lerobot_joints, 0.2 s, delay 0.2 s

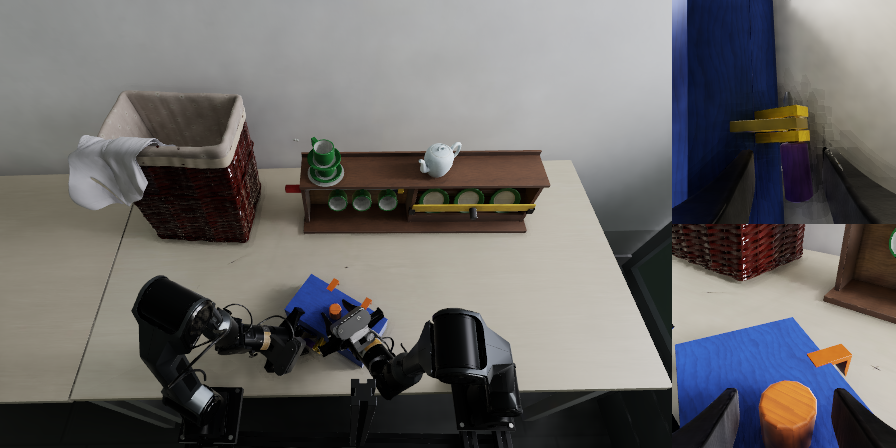R joints 84 113 -28 56 -64 -9, 195 18 95, 81 49 -33, 52 -86 0, 51. L joints -29 102 -10 53 -42 53, 145 91 31, 13 -68 -72, -65 49 -58, 38. Camera -158 4 998, 55 0 -83, -3 -100 -3
{"right_j1.pos": 84.1, "right_j2.pos": 113.4, "right_j3.pos": -27.8, "right_j4.pos": 55.5, "right_j5.pos": -64.3, "right_j6.pos": -9.5, "right_grip.pos": 51, "left_j1.pos": -29.4, "left_j2.pos": 101.7, "left_j3.pos": -10.0, "left_j4.pos": 53.0, "left_j5.pos": -42.5, "left_j6.pos": 53.0, "left_grip.pos": 38}

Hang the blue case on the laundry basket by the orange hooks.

{"right_j1.pos": 93.6, "right_j2.pos": 101.1, "right_j3.pos": -19.8, "right_j4.pos": 67.0, "right_j5.pos": -61.1, "right_j6.pos": -13.4, "right_grip.pos": 52, "left_j1.pos": -16.8, "left_j2.pos": 81.1, "left_j3.pos": -7.4, "left_j4.pos": 83.3, "left_j5.pos": -38.9, "left_j6.pos": 24.7, "left_grip.pos": 39}
